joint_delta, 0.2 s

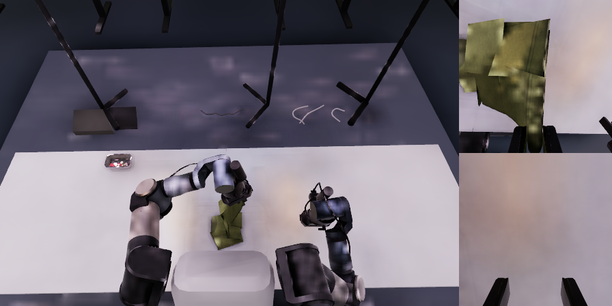R joints -10 -35 -21 -125 -41 110 -80, 255 -366 157, 12 1 -99, -2 -100 -1, 45. L joints -86 31 -51 -102 72 93 -14, 318 -61 261, 0 -27 -96, 35 -90 25, 12. Camera -122 -25 1336, 53 1 -85, -1 -100 -1

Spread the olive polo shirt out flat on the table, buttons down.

L472522558541571488514488
